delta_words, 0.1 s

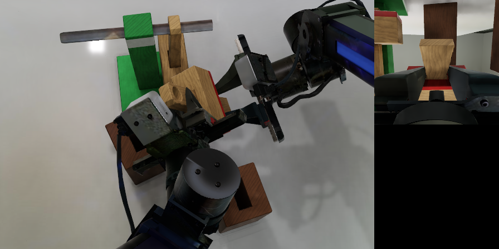R 38 671 230, -92 26 -29, 30 -1 -95, 31. L -4 602 218, -6 37 93, -80 54 -26, 16. Camera 802, 0 96 29, 100 0 0

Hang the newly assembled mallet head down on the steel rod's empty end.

R down 2 near 1 tipaway 0 close 31 L down 2 near 2 tipaway 0 close 16
